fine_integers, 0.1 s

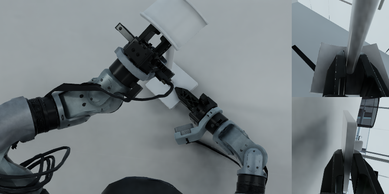R 328 -35 48, 59 75 -29, 17 24 96, 8. L 364 0 379, 75 -58 32, 63 78 -6, 11. Camera 110 12 953, 21 3 -98, 14 -99 0
32808,-3531,4805,7292,21296,15693,770,36391,38,37905,3726,12114,-6242,1083

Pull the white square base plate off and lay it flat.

32987,-3175,4797,7423,21377,15709,0,36304,925,36715,3591,12467,-6576,0
